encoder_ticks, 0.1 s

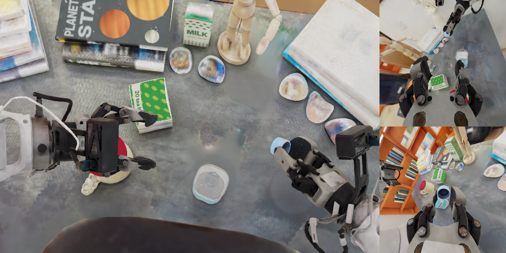R joints -112 -52 95 -124 -17 -14 35, 348 -154 172, 61 73 -31, 45 -65 -62, 31. L joints 83 -39 -71 -123 68 -46 -5, 322 66 250, 21 -92 -33, -93 -9 -36, 61. Camera 183 -14 1022, 21 3 -98, 13 -99 0
770,1455,3126,637,1856,1891,2450,31,2988,1607,1243,645,2825,1526,1995,61

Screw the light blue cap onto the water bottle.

777,1367,3087,654,1891,1776,2396,18,2817,1556,1340,761,3000,1432,2229,56
